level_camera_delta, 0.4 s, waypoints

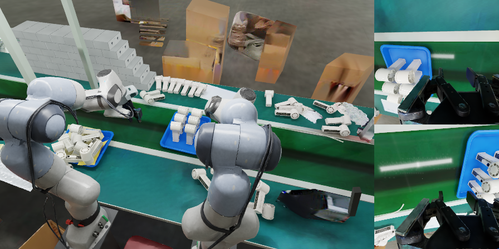R 214 896 903, -10 92 38, -94 -21 27, 51. L -282 894 942, 23 97 13, -94 19 28, 51. Camera 1128, 0 70 71, 100 0 0

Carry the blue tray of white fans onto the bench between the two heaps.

R490530560502499497495 L530530530492503496495
